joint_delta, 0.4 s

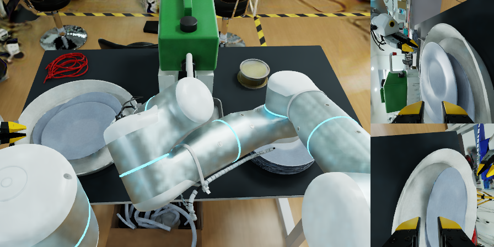R joints 8 21 -100 124 39 166 -117, 605 229 102, 22 62 -76, 32 68 65, 24. L joints 90 104 43 91 9 20 132, 630 500 107, 38 -86 -35, -13 32 -94, 23. Camera 57 38 845, 63 -2 -78, -2 -100 1

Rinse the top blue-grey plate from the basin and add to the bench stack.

R514496496492517502494499 L498497500490497490500501
